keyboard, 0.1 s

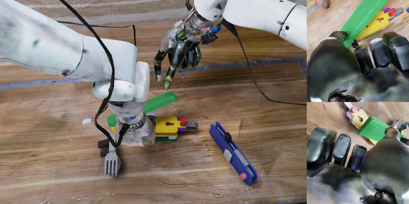R 32 688 543, -18 74 -64, 20 -61 -77, 62, tips -18 -124 248, -16 -198 249, 5 -144 145, 30 -140 147, 46 -147 132. L -62 730 465, 5 56 83, 33 77 -54, 13, tips -43 152 230, -42 175 229, -22 150 141, 1 149 140, 15 160 128. Camera 881, 0 82 57, 100 0 0

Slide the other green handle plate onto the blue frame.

R> z3 L> d2 r1 w2 x13
